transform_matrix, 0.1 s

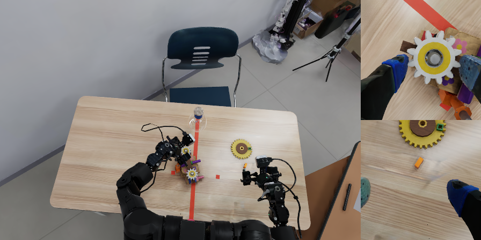R 302 -251 149, 62 15 -77, 24 -97 0, 77. L 376 52 88, 30 -41 -86, -79 -61 2, 52. Camera -28 50 1249, 44 3 -90, 9 -100 1
right matrix: 0.744 0.240 0.623 0.302 0.186 -0.971 0.152 -0.251 0.642 0.003 -0.767 0.149; gripper: 0.077
left matrix: 0.538 -0.788 0.299 0.376 -0.674 -0.615 -0.410 0.052 0.507 0.019 -0.862 0.088; gripper: 0.052

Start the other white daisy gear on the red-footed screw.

left matrix: 0.410 -0.883 0.231 0.378 -0.757 -0.470 -0.454 0.052 0.509 0.012 -0.861 0.088; gripper: 0.011
